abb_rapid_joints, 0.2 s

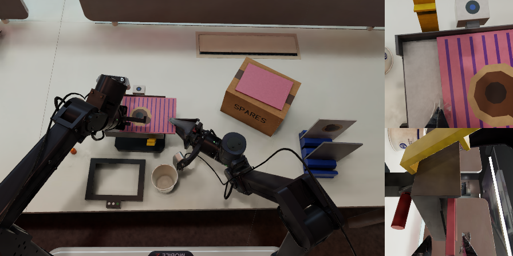R joints 28 104 42 61 -30 -91, 378 -12 159, 54 84 -2, 2 1 100, 27. L joints -28 97 96 -60 -11 -18, 394 135 175, 47 -7 -88, -13 -99 1, 0. Camera 8 -11 957, 41 -6 -91, -2 -100 6
T_ROB_R: MoveAbsJ [28.3,103.9,42.2,60.8,-29.9,-91.1], vmax, fine, tool0;
T_ROB_R: g_MoveTo 26.9;
T_ROB_L: MoveAbsJ [-28.1,97.4,96.2,-60.0,-11.3,-17.6], vmax, fine, tool0;
T_ROB_L: g_MoveTo 0.0;

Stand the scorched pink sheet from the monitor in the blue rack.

T_ROB_R: MoveAbsJ [28.8,104.3,43.0,61.3,-29.9,-90.7], vmax, fine, tool0;
T_ROB_R: g_MoveTo 28.1;
